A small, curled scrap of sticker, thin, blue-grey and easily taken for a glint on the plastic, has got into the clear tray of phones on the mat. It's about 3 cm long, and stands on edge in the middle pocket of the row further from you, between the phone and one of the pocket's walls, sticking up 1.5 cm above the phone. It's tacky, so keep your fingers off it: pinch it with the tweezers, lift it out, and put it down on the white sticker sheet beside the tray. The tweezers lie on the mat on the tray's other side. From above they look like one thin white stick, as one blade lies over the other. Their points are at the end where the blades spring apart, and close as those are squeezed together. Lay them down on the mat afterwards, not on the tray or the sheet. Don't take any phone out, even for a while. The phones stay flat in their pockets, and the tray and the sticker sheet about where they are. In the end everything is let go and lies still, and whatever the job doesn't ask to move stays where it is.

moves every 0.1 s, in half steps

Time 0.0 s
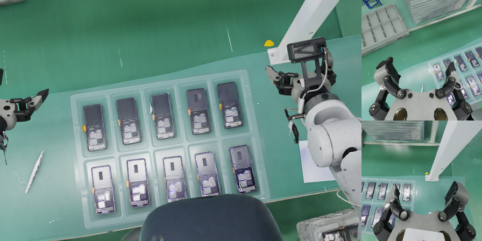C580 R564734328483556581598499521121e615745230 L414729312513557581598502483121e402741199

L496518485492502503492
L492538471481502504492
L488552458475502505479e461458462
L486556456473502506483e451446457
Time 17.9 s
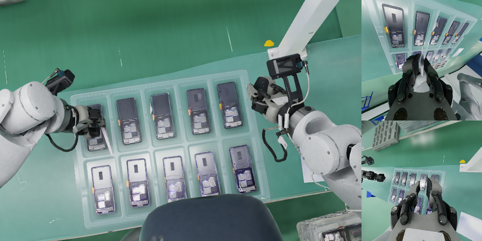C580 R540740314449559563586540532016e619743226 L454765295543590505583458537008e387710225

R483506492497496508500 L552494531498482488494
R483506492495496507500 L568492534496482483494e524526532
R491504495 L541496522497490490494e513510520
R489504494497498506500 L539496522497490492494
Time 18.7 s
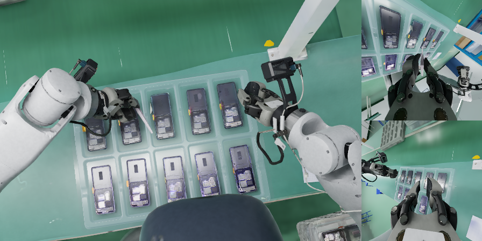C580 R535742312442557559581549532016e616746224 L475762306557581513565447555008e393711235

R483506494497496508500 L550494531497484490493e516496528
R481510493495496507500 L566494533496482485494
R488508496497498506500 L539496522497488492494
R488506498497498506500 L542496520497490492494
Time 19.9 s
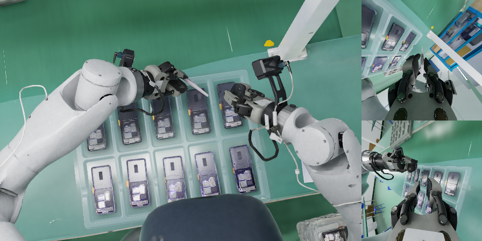C580 R528746311432553551572561533016e610750223 L504758322568567528531438572008e406717247

R494504503499500504500 L519502509499496496494e506486515
R491506505497498504500 L520498513499494496494e506480517
R491508505497498504500 L516500512498494498494
R493506505497498504500 L517500510
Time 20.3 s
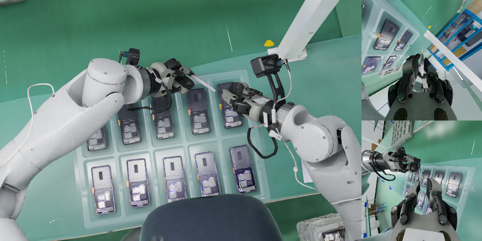C580 R526747312430552550570563533016e609751224 L508758324569566530526438574008e408715249

R494504503 L515502508498496498494
R495504503499498504500 L513500506e503484510
R495502503 L509500505500498498494e499478510
R495504505497500504500
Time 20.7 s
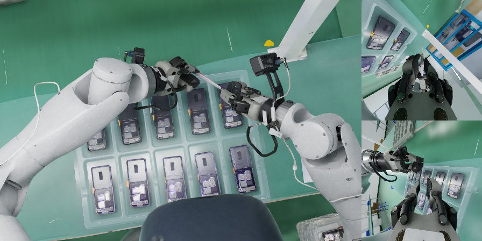C580 R526748313429551548569565533016e608751224 L510757326570564531524438575008e409713251

R491506507 L496504501
R491506505499498504500
R495502503
Le497488504
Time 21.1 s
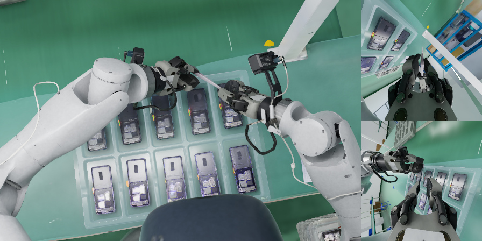C580 R524749314427550547567567533016e607752224 L510758326570565531524438575008e408713251

Le497488504
hold
hold
hold
R491504507
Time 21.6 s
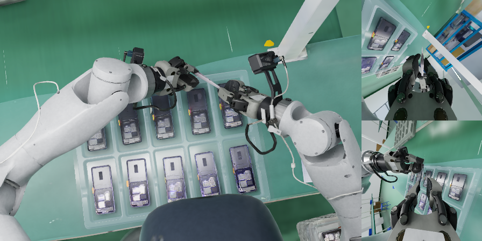C580 R524749314427550548567567533016e607752225 L510758326569565531524438575008e408712251

R484508512
R473514521
R468516524
R475510517
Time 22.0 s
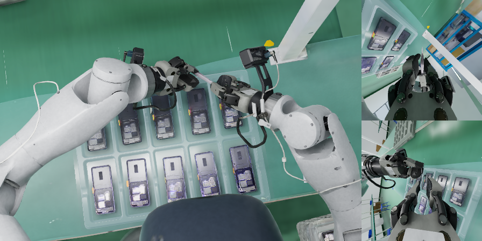C580 R520752318427550548567567533016e604753228 L510758326570565531524438575008e408712251

R478508513
R480508515
R480508513
R484506512
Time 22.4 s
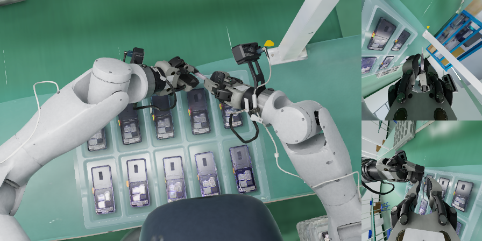C580 R516754320427550548567567533016e601754230 L510758326570565531524438575008e408712251

R489504509
R491504507
R491504507
R489506509
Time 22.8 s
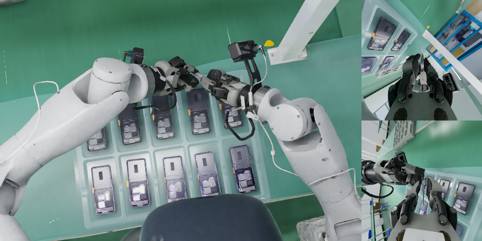C580 R514755322427550548567567533016e600754232 L510758326569565531524438575008e408712251

R489506509
R491502505
R494500501500500500490 L502498498
R496500499500500500491 L505498497
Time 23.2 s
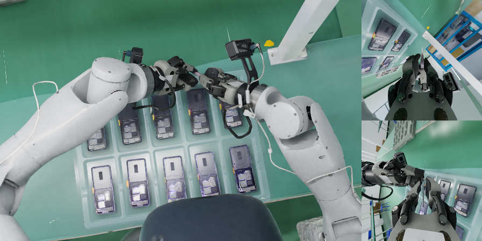C580 R513755323427550548567567533009e599754232 L509758326569565532524438575008e408712251

L504498499
hold
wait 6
L500500498500500500540
L500500500500500500540
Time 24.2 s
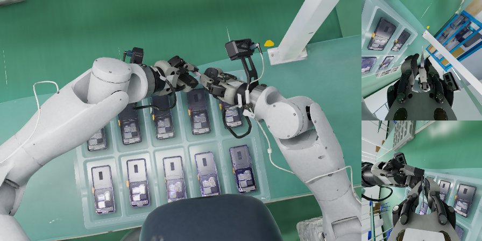C580 R513755323428550548567567532005e599754232 L510758326570565531524438575024e408712251

R498500498500498500507 L494500501500500500536
L485500504500498500516
L467492502500498500505
L456482496e468470485
